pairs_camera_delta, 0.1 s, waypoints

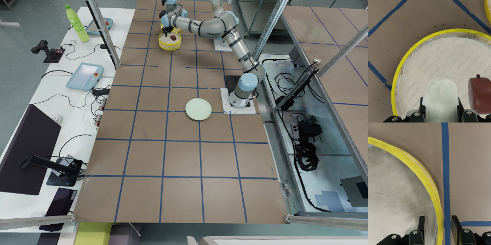R -139 -1154 1723, -4 49 87, 0 -87 49, 36. L -157 -833 1483, -20 33 92, 71 -60 37, 36. Camera 1012, 4 -48 -88

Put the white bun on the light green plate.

R: position x=+0 y=+0 z=+0 rotation rx=+0.4 ry=+0.1 rz=+0.0 grip=-1 | L: position x=+5 y=+13 z=-6 rotation rx=-0.1 ry=+0.2 rz=-0.3 grip=+1
